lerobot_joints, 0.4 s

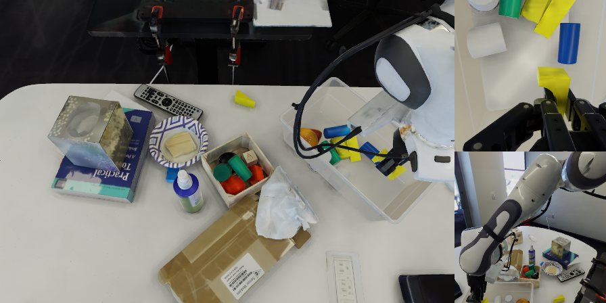R joints 29 58 7 -86 8 143 -13, 548 423 109, -12 15 -98, -60 78 20, 15. Camera 810 64 687, -45 0 -89, 1 100 0
{"j1.pos": 28.5, "j2.pos": 57.8, "j3.pos": 7.3, "j4.pos": -86.1, "j5.pos": 8.5, "j6.pos": 142.7, "j7.pos": -13.0, "grip.pos": 17}

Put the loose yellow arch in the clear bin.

{"j1.pos": 31.0, "j2.pos": 69.3, "j3.pos": 6.1, "j4.pos": -72.8, "j5.pos": 7.4, "j6.pos": 141.6, "j7.pos": -10.9, "grip.pos": 0}
